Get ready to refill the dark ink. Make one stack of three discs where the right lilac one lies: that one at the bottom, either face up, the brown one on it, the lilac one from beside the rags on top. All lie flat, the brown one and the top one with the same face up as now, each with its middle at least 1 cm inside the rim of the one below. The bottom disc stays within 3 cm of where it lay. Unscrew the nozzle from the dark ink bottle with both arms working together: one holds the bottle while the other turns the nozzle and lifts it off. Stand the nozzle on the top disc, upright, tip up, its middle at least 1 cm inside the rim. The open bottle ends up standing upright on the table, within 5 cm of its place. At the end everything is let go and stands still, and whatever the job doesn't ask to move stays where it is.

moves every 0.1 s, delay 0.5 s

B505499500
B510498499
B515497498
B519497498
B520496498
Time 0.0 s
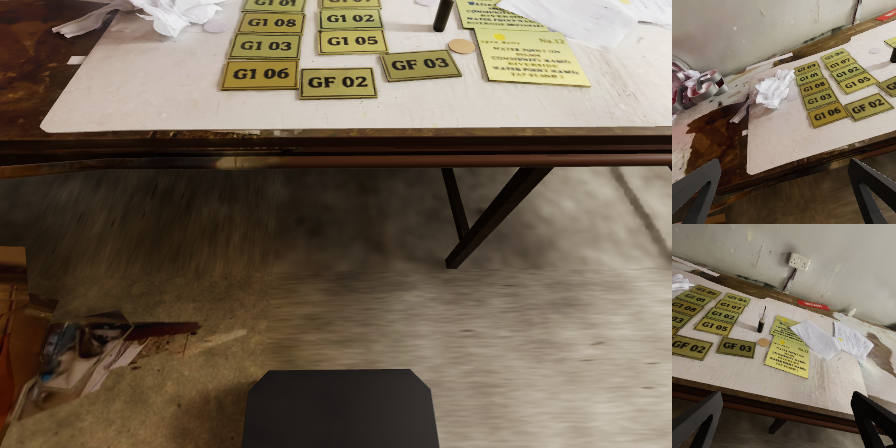C560 R582493313500533594596472510099e646506240 L433496310501538593594531486099e368506239

B521496497
B521495497
B521495497
B521495497
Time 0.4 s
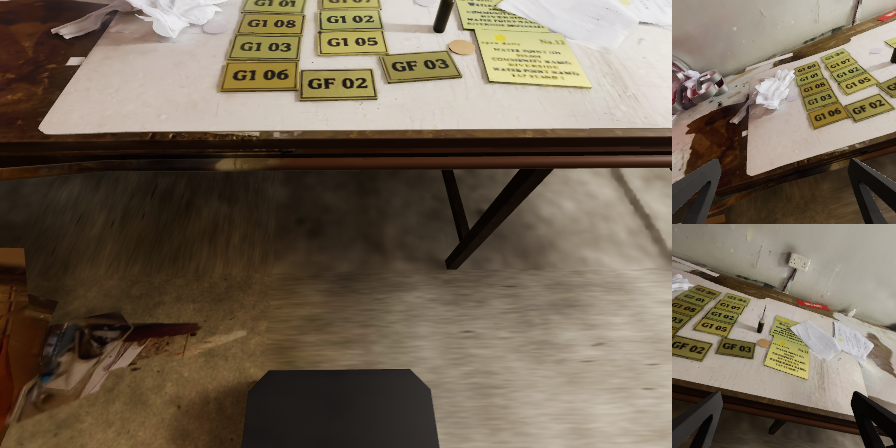C559 R582491312500533594596472510099e645504239 L433494310501538593594531486099e367505239

B520495498
B520495498
B520495498
B520495497
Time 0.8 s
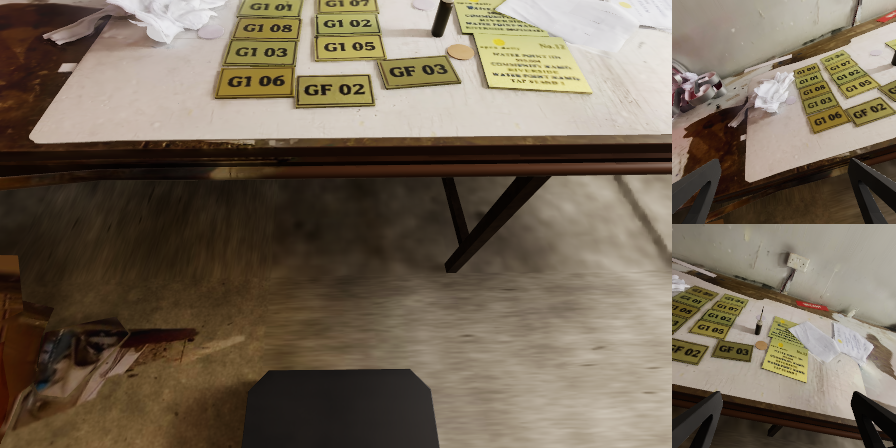C560 R583494318500533594595472510099e647507246 L434497315501538593594531487099e369507243

B521495497
B521495497
B521495497
B521495497
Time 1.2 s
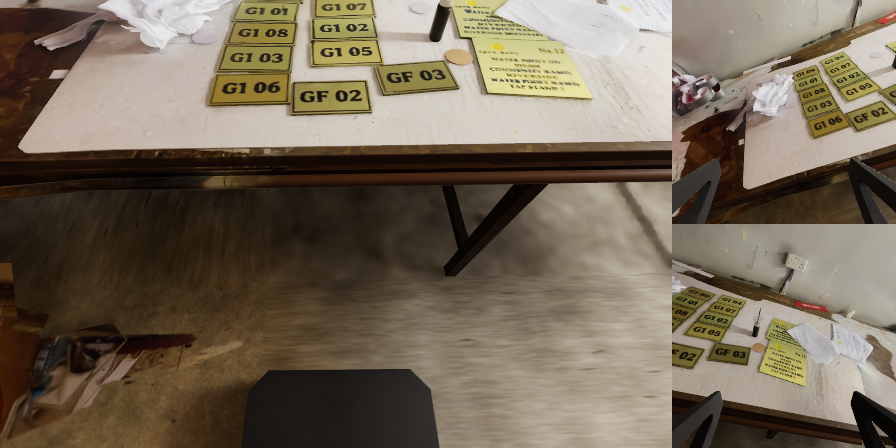C560 R582492315500533594596472510099e645506242 L433496312501538593594531486099e368506241

B521495498
B521495498
B520495497
B520496497
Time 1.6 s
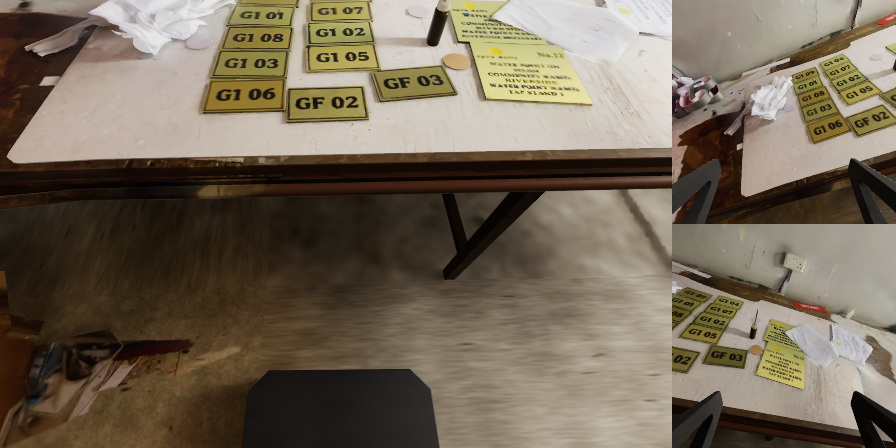C560 R583495314500533594596472510099e647508241 L434498312501538593594531486099e369508241

B520496497
B520496498
B521495498
B521495498
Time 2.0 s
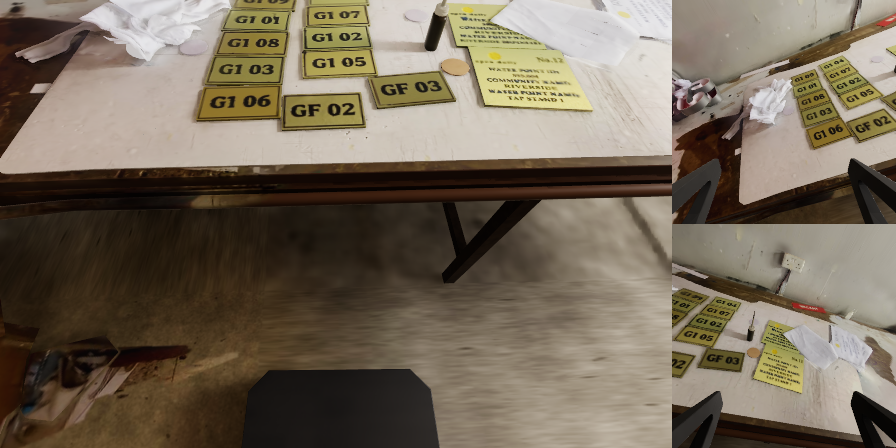C560 R582493314499533594595472511099e646507242 L433497310500538593594531487099e368507238

B521495497
B521495497
B521495497
B521495497
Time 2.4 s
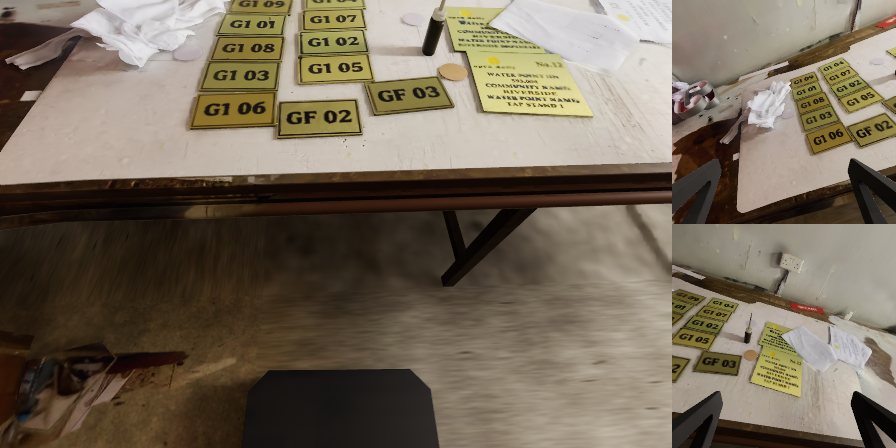C560 R581494315499533594595472510099e645507243 L432497312501538593594531487099e367507240

B521495498
B520495498
B520495498
B520495497
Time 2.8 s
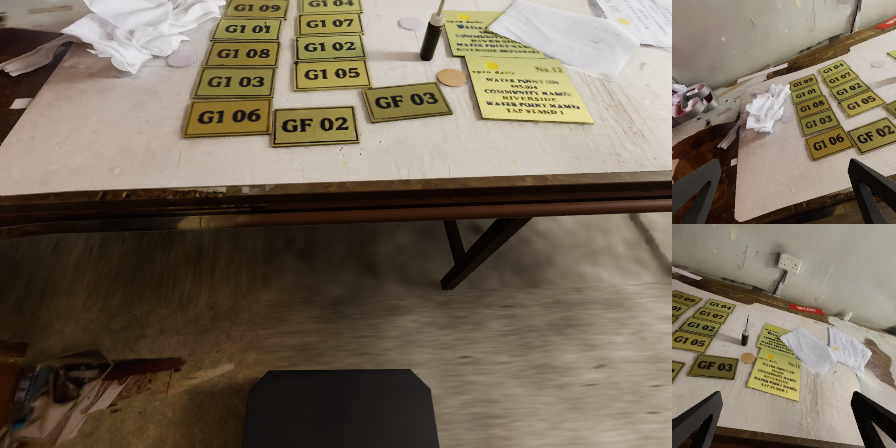C560 R583494316500533594595472510099e647507243 L434497313501538593594531487099e369507241

B520495497
B521495497
B521495497
B521496497
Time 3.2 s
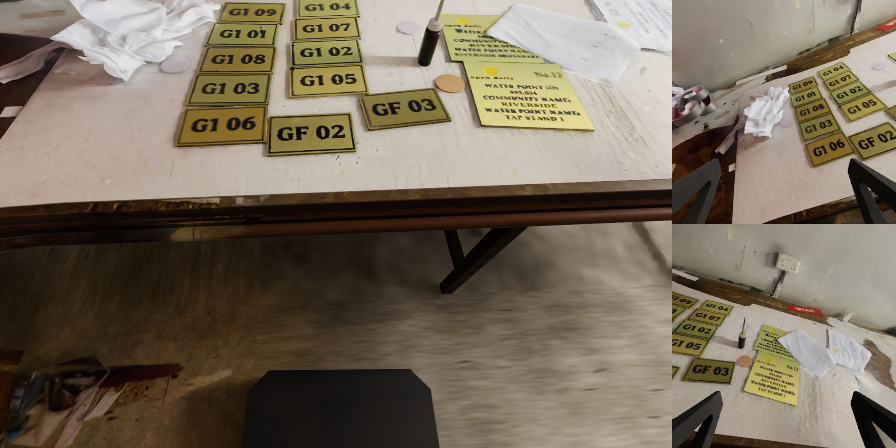C560 R582492315500533594596472510099e646506242 L433496312501538593594531486099e368506241

B521496498
B521496498
B521495498
B521495497
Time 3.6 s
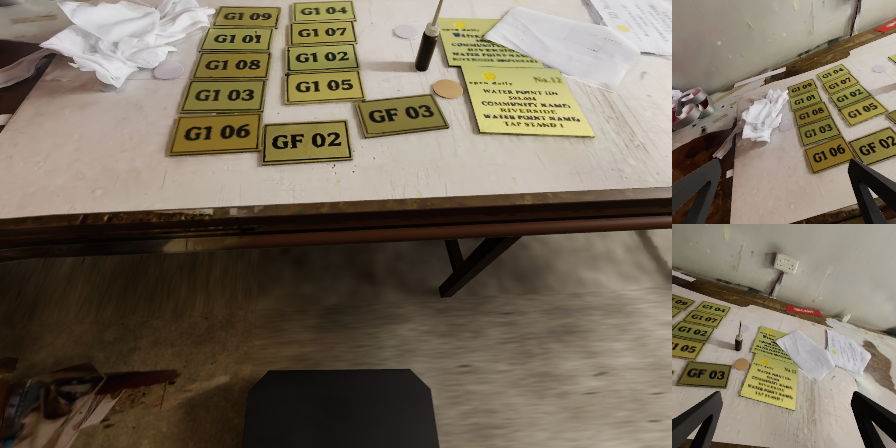C559 R583494315501533594596472509099e646507242 L434497314502538593594531485099e368507243

B520495497
B520495497
B520495497
B521495497
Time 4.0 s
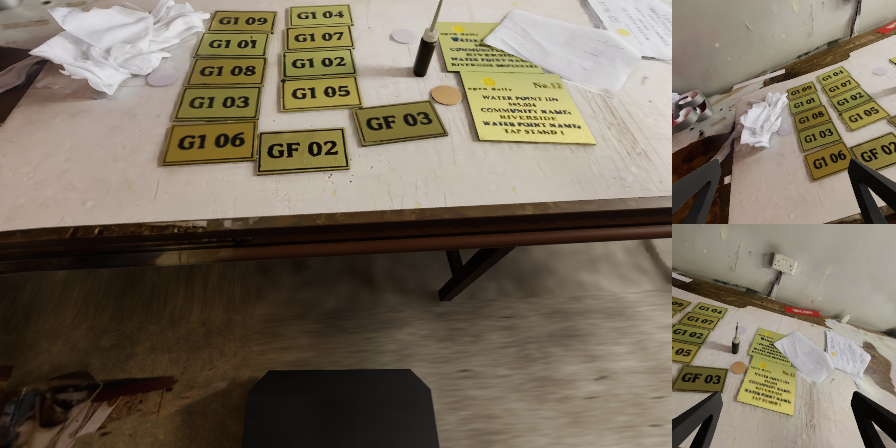C559 R580492313501533594596472509099e643505239 L431495311502538593594531485099e365506241

B521495497
B521495497
B521495498
B521495498
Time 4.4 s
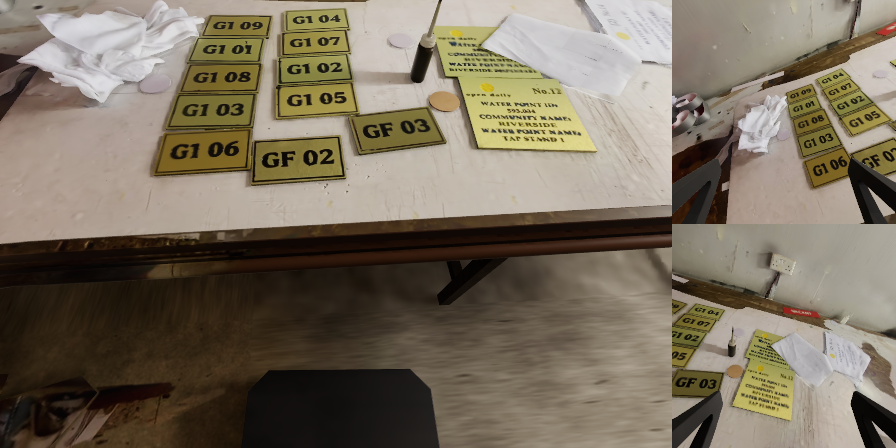C560 R582493313501533594596472508099e645507239 L433497312502538593594531485099e367507242

B521495498
B521496497
B520496497
B520496497
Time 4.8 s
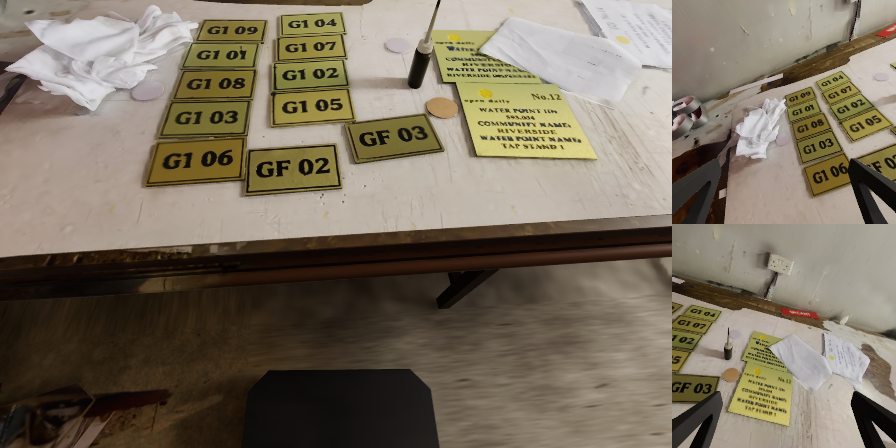C559 R582494315500533594596472509099e645507242 L433497313501538593594531486099e367507242

B520495497
B520495498
B521495498
B521495497
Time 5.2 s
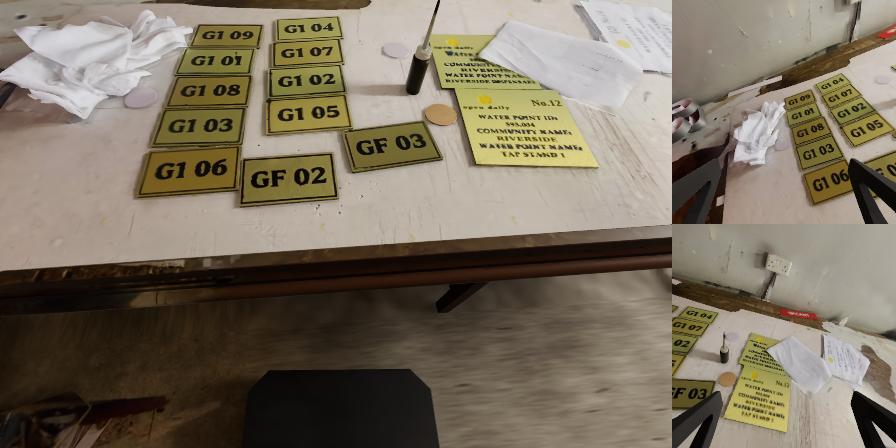C560 R584492316500533594596472510099e647505243 L435495313501538593594531486099e370505241

B521495497
B521495497
B521495497
B521495498
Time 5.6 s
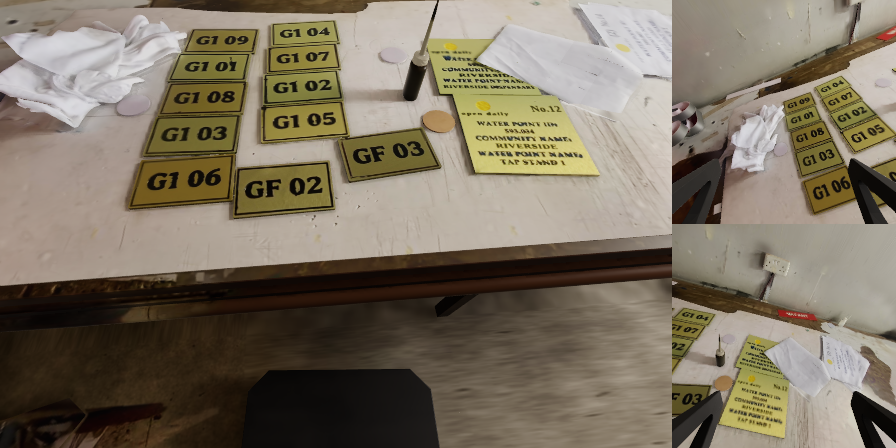C559 R583493314500533594596472510099e646507241 L434497312501538593594531486099e368507241

B521495498
B521496497
B520496497
B520496497
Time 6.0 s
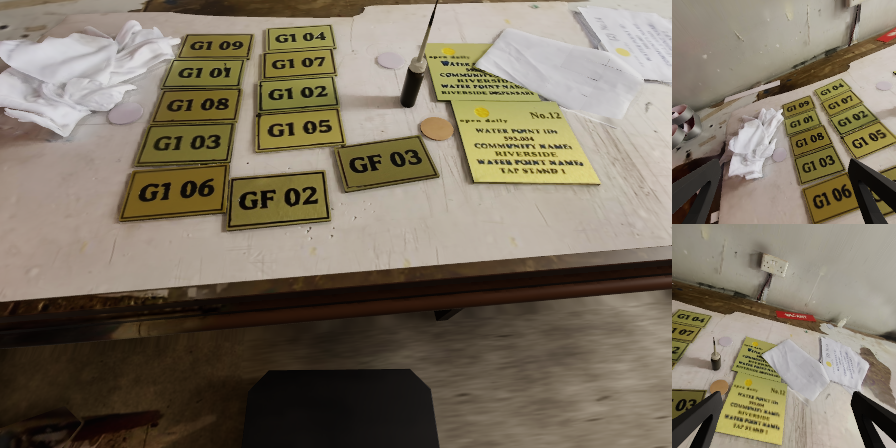C560 R583493315498533594595472511099e647506243 L434497310500538593594531488099e370507238

B520495497
B521495498
B521495498
B521495497
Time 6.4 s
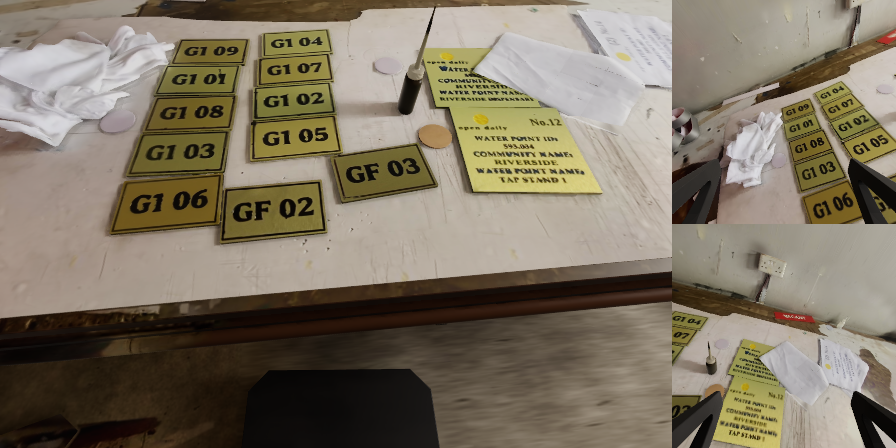C560 R583493315501533594596472508099e646506242 L434496315502538593594531485099e368506245

B521495497
B521495497
B521495497
B521495498
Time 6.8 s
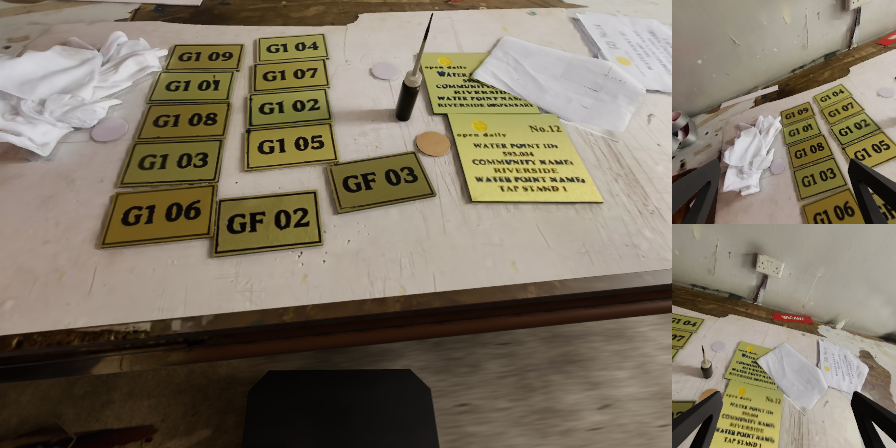C560 R582493314499533594595472510099e646506242 L433497311500538593594531487099e368507239

B520496498
B520496498
B520496497
B521495497
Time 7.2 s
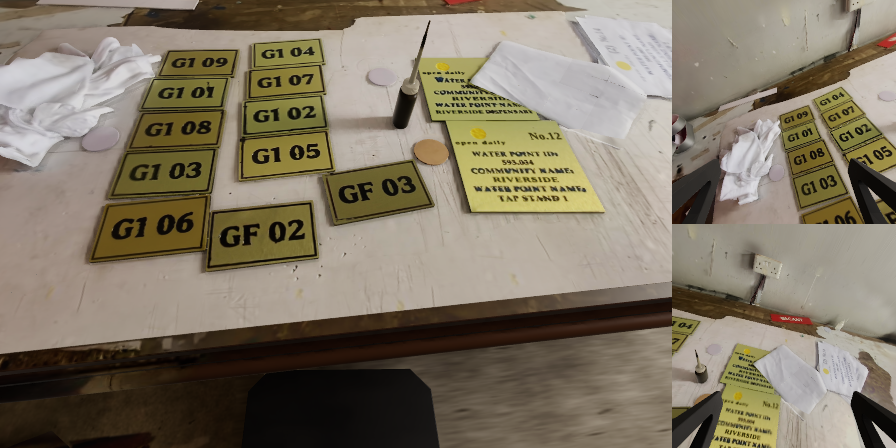C559 R583493313501533594596472509099e646506240 L434496312502538593594531486099e368506241

B521495497
B521495497
B521495497
B521495498
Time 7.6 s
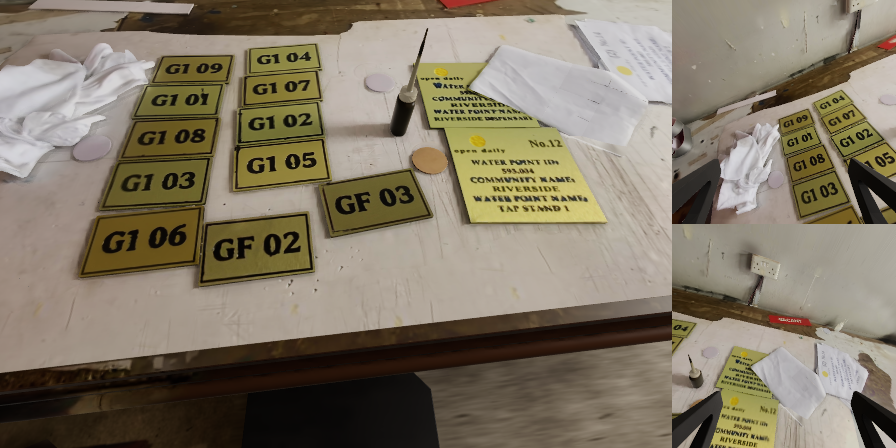C560 R582493316499533594595472511099e646506243 L433496312500538593594531487099e369506240

B521495498
B521495498
B521495497
B520496497
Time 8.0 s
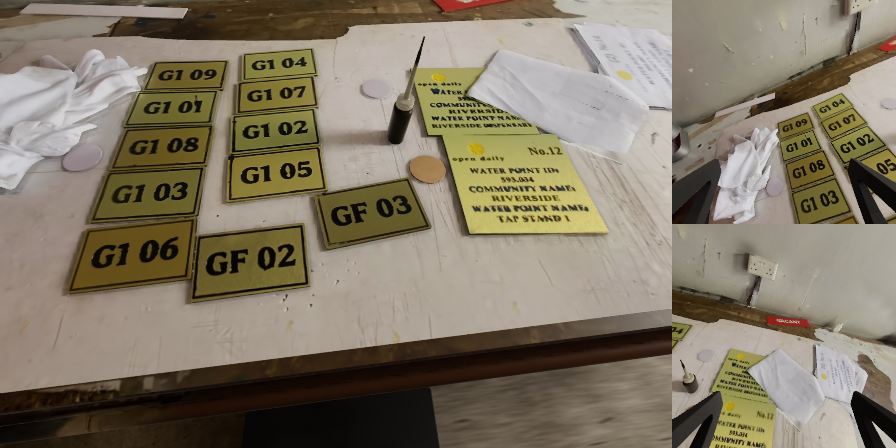C560 R582492318500533594596472510099e646506246 L433496315501538593594531486099e368506244

B520496497
B520496497
B521495498
B521495498
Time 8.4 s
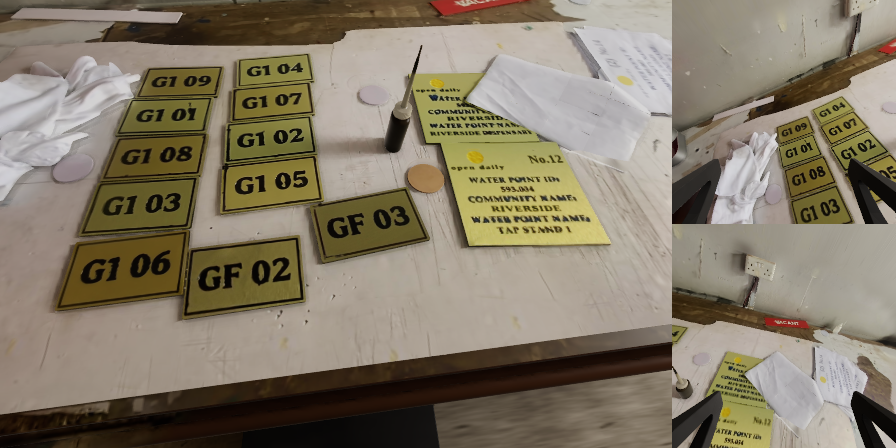C560 R581492312500533594596472510099e644505240 L432496310501538593594531486099e367506239

B521495498
B521495497
B521495497
B521495497
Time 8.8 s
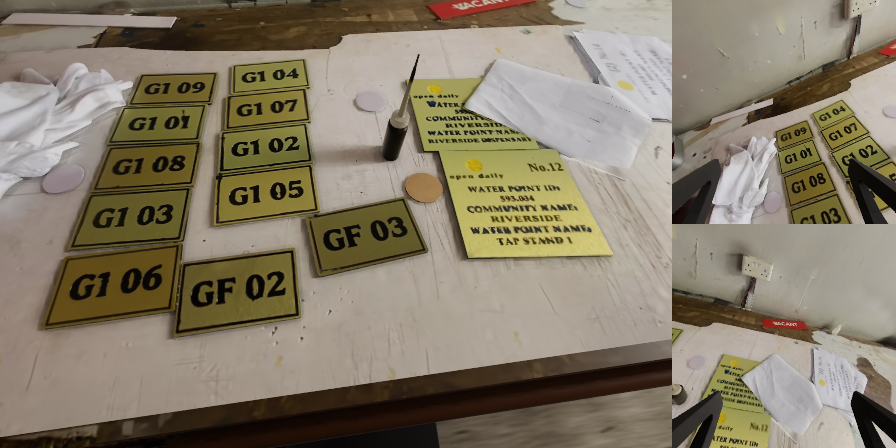C560 R583496313499533594595472510099e647509241 L434499310500538593594531487099e369510238

B521495497
B521496498
B520496498
B515497498
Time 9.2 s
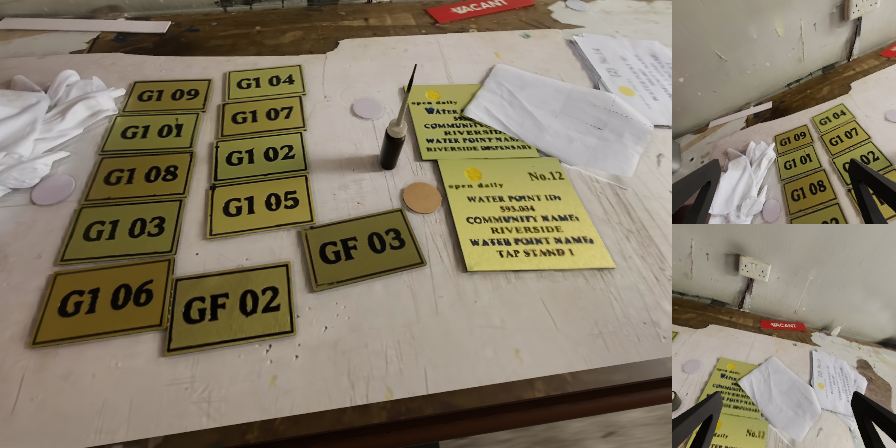C560 R579494314499533594595472511099e644508242 L430498311500538593594531487099e366508239

B511497499
B506498499
hold
hold
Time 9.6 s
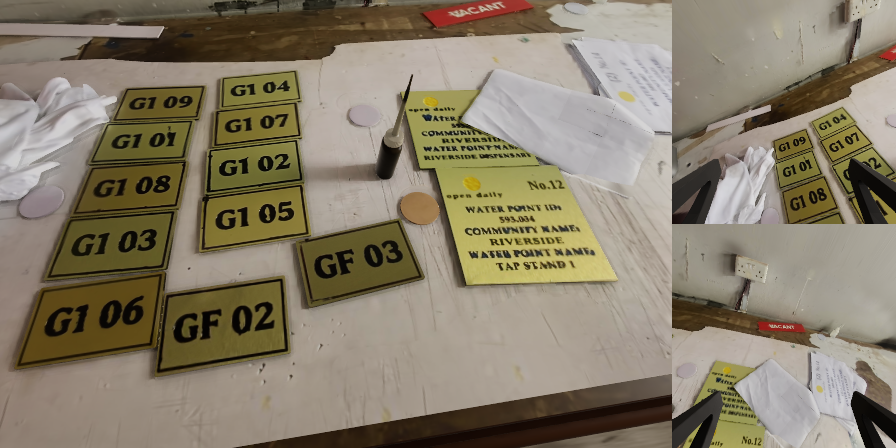C560 R581493311500533594595472510099e645507238 L432497308501538593594531487099e367507236

hold
hold
R494505499498498499500 L497506500498502501500
R488509498495496497500 L493513500496504503500
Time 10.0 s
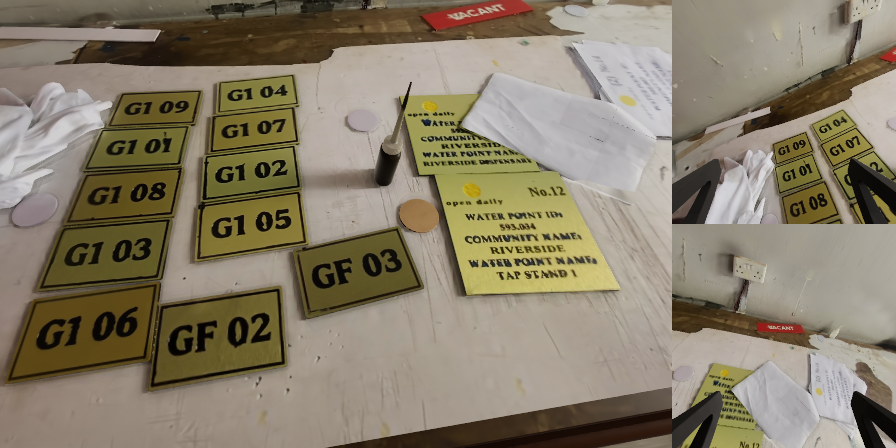C560 R582495313501533594596472509099e645508240 L433498312502538593594531485099e367508241

R472518497490492494492 L480527501490506505494
R459524495486488492492 L472539503485509507494
R450532495483484490489e486476536 L461544504484508508492
R450535494482483489493e482472535 L459548505482510509500
R460539493483485488493 L459554506479510509495
R464547494481484489500 L459553506479510508500
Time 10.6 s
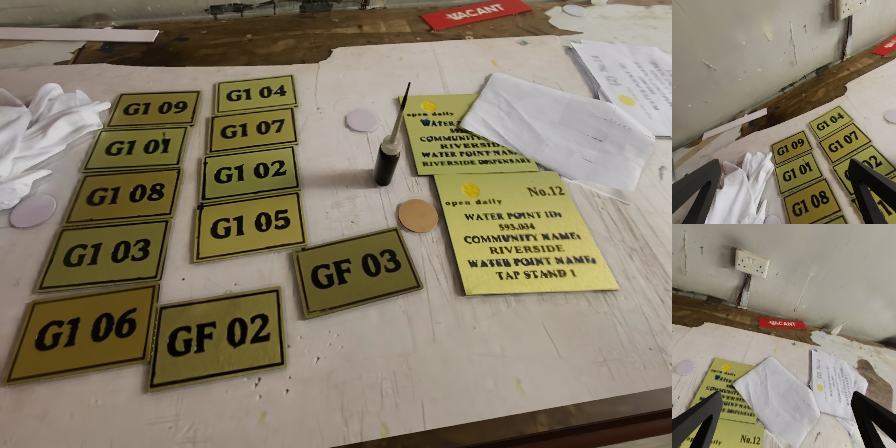C560 R579498312499540592594470514095e644506244 L434503311510543590589536472097e366510233

R472556495480484489500 L461553506480510508500
R477564496478485489500e487497524 L460552506481510509500
R480565497477487490500e485495524 L460552505481511510500
R483559498480487488500 L462553506481511510500
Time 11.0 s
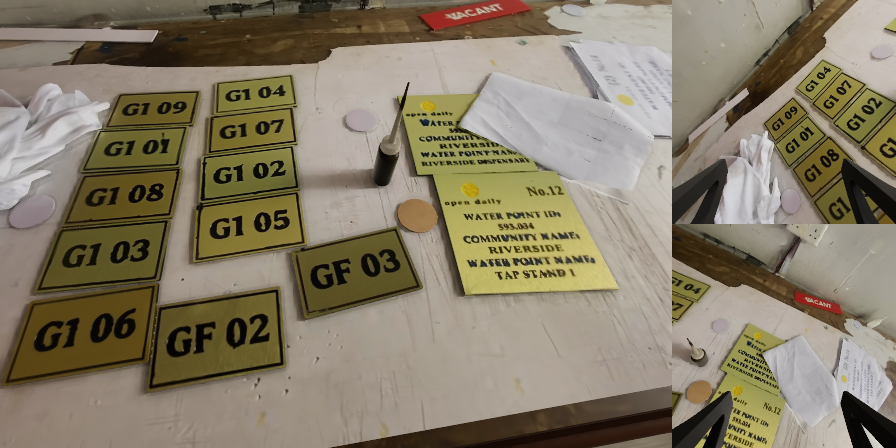C560 R560511311487561578584464542082e638500257 L422521311517564575574542447088e365511218

R480557499480486489500 L464554507481512510500
R481565497477487489500 L465554505480512510500
R481565497477487490500e468501540 L465553506481511510500
R481563497478487490500e463498540 L465554505481512510500
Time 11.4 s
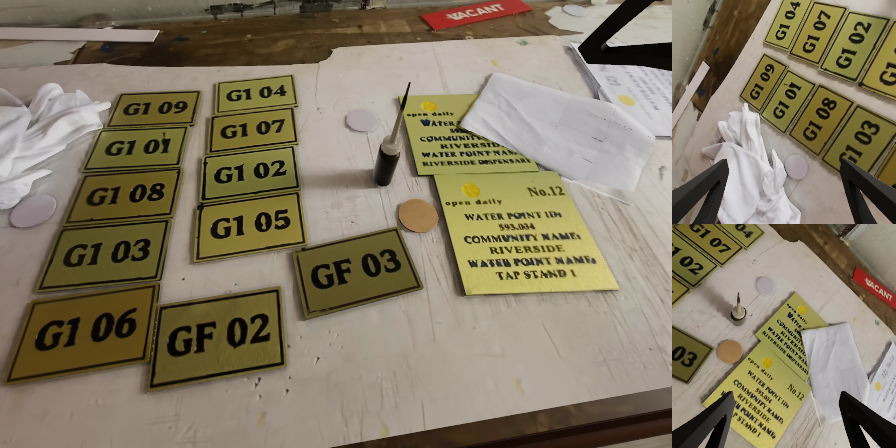C560 R550534308484583553565468569081e632499268 L409541311519583552553536423087e366510219

R487555500482489488500 L468551503482511510500
R484547502484491491500 L470548503483509510500
R490539499487494493500 L478535501487506507500
R494528499491497495500e476498517 L485526501491503504500
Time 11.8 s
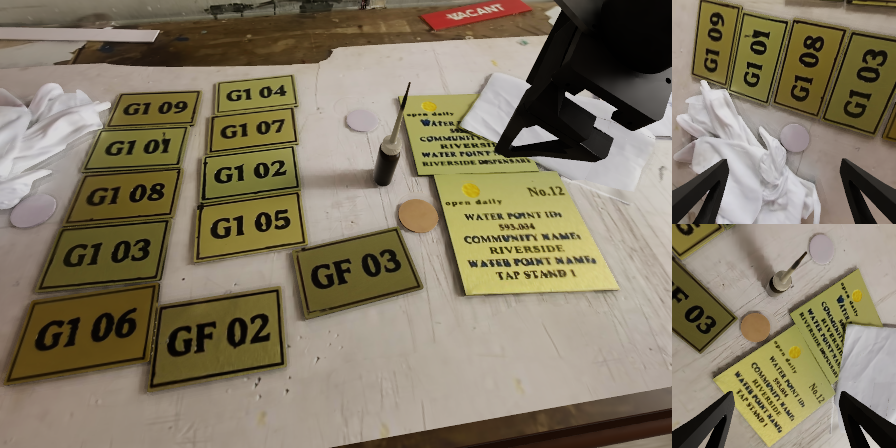C560 R540556306487596526543482588081e623500282 L397560312513596526528522406087e366511231

R498513500496499498500e486491508 L490514499495501502500
R502504503 L496508499e501497504
R500500503 L499505499
R500501502 L498500501
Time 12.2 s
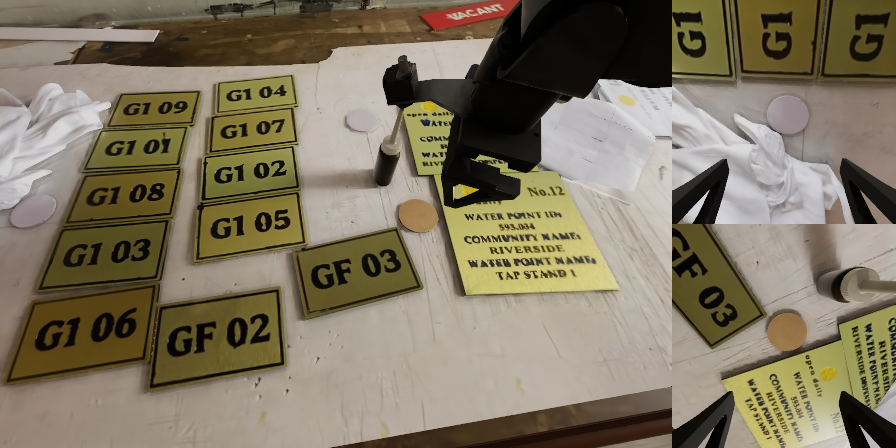C560 R534573306498600505527496596081e612500293 L387576313502600504510504401087e367514244

R500501502 L499498502
L499499501
L500499502
hold
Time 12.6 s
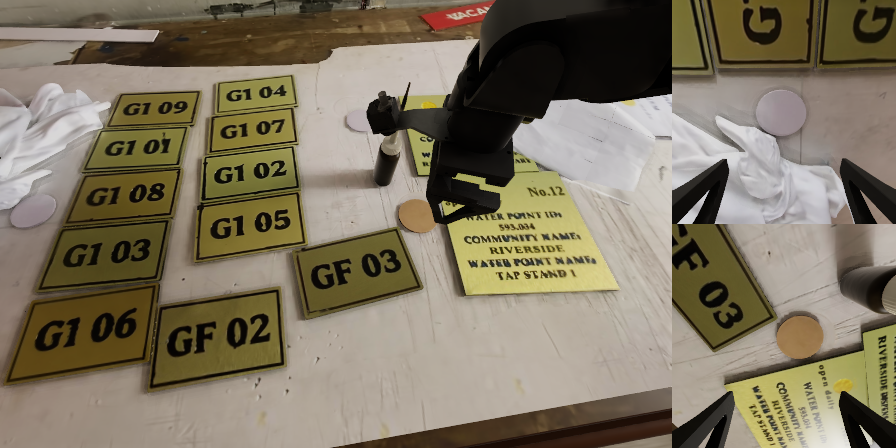C560 R534577305500600500526501596081e607500297 L384581312500600498508498400087e368515247

hold
hold
hold
hold
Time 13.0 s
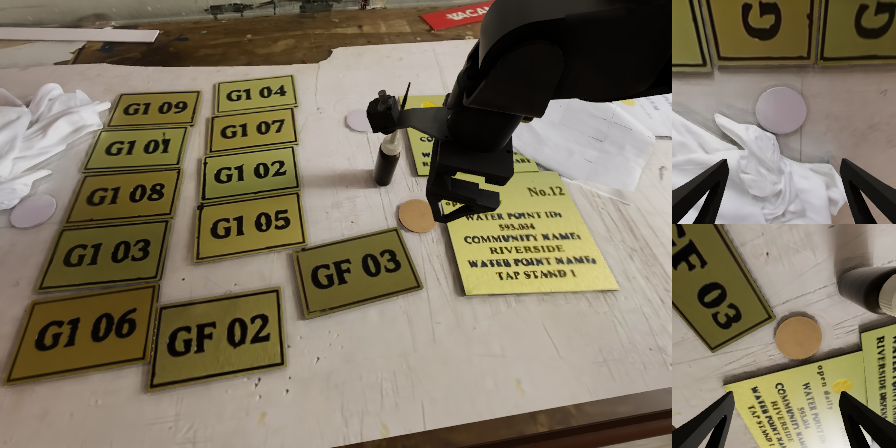C560 R534577305500600500527500596081e607500297 L384580312500600499508499400087e368515248

hold
R500507502 L501502500501501500500
R500513504 L502504500501503500500
R500526507 L505509500500506500500
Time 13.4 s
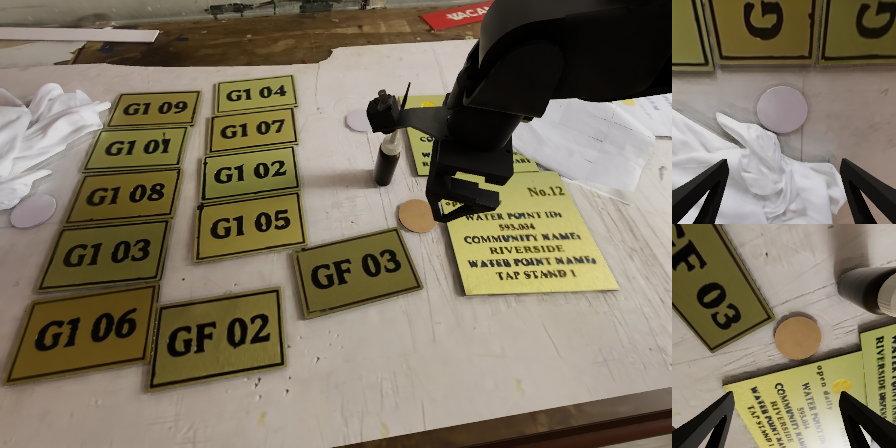C560 R534577305500600500527500596081e607500297 L384580313500600499508499400087e368515248

R500538506497499499500e488516512 L508517499499509500500
R501540502496500498500e489520512 L511520499499510500500
R502533502 L512518499499509500500
R500526497 L511520498499508499500
R500522495 L510522498500506499500
R499517496 L508520496499503498500e500503501
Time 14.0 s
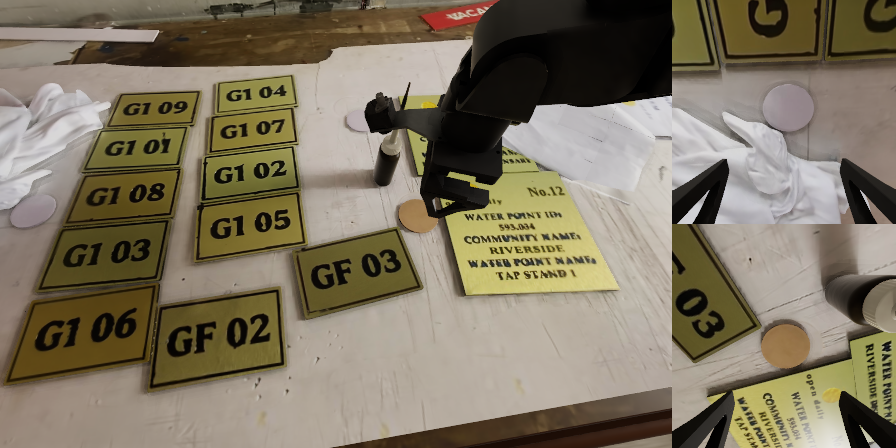C560 R534584309499600502526499597081e606503298 L384582314499600501502501400087e368517248

R500515496e501517501 L506514496e500496502
R500513496e503517500 L503507497
R499511495 L503507498
R499506497 L502510497
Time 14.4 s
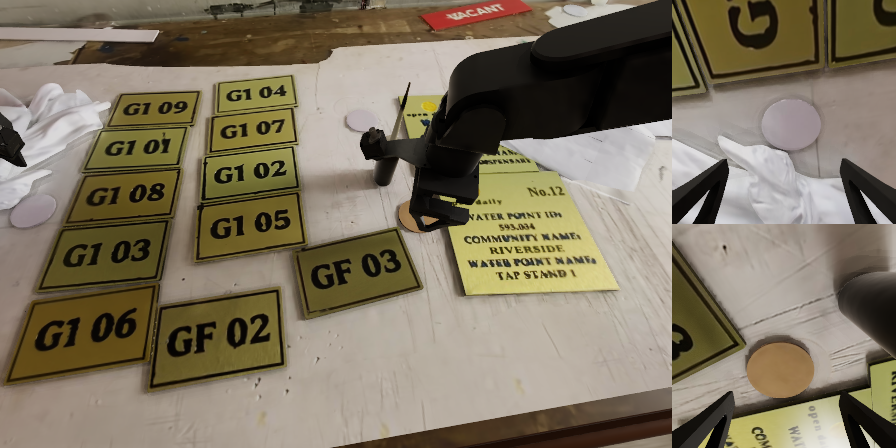C560 R534593311500600502526498597081e603508301 L386590315499600501494501400087e369521251

R499504498 L503511496
R499504497 L504512495e500496502
R500504497 L504510496e501494502
R500504497 L501504496499502502500
